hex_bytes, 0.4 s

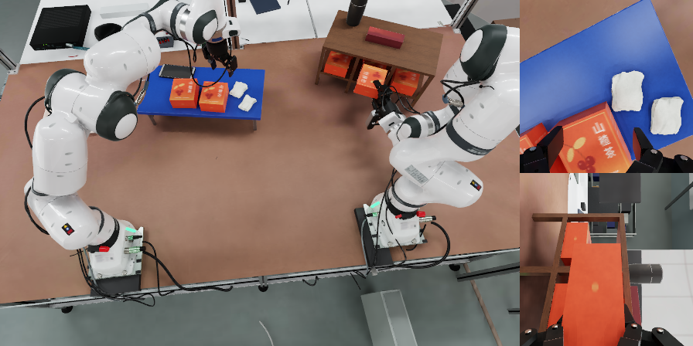R 453 958 850, -26 -1 97, -1 -100 -2, 50. L -166 881 874, 2 100 4, 86 0 -51, 76. Camera 1136, -2 90 43, 100 2 0

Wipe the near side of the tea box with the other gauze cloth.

7A17FB880800800800E15800800800800800800258
